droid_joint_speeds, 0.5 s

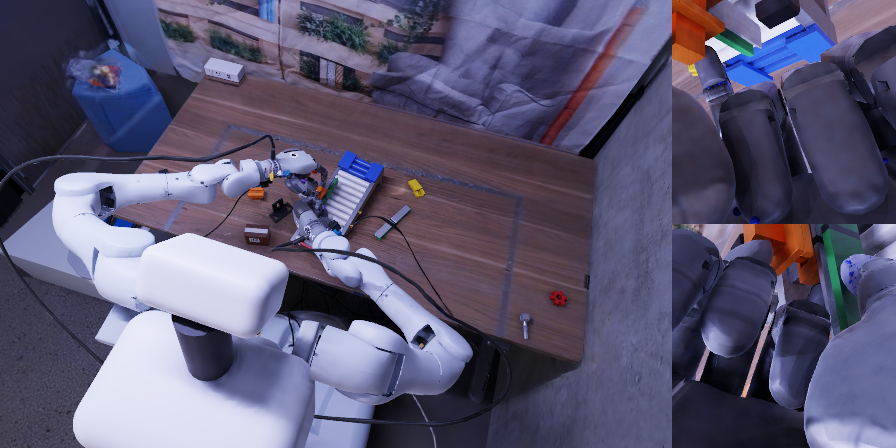R joints -33 -40 -60 -120 -130 27 20, 509 62 88, 93 -10 -36, -13 -99 -7, 12, tips -45 -154 235, -44 -174 237, -19 -135 144, 4 -133 146, 21 -137 140. L joints 4 68 81 -117 13 11 3, 536 69 134, 10 -26 -96, 97 -19 16, 15, tips -77 154 214, -78 179 215, -35 142 113, -14 142 110, 7 145 107. Camera -170 -242 1221, 48 18 -86, 34 -94 0

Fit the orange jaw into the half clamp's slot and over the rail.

[0.00, 0.00, 0.00, 0.00, 0.00, 0.00, 0.00, 1.00, 0.000, 0.000, 0.000, 0.000, 0.000, 0.000, 0.000, 0.000, 0.000, 0.000, 0.000, 0.000, 0.000, 0.000, 0.000, 0.00, -0.01, 0.01, 0.01, 0.01, 0.00, 0.01, 1.00, 0.000, 0.000, 0.000, 0.000, 0.000, 0.000, 0.000, 0.000, 0.000, 0.000, 0.000, 0.000, 0.000, 0.000, 0.000]
